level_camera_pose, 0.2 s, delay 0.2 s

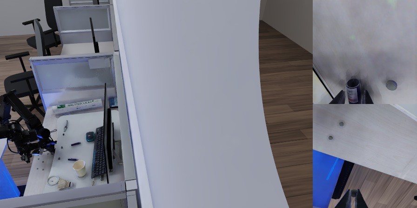R -741 1155 982, -1 100 0, 52 1 -85, 7. L -696 1289 1181, 34 94 -10, -89 35 28, 20. Camera 1305, 0 60 80, 100 0 0
R315789496499600500552501415007 L326822545534594490411535528020

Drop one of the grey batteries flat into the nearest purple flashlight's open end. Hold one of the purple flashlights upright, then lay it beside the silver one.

R315789496499600500552501415000 L326823545534594490411535528000
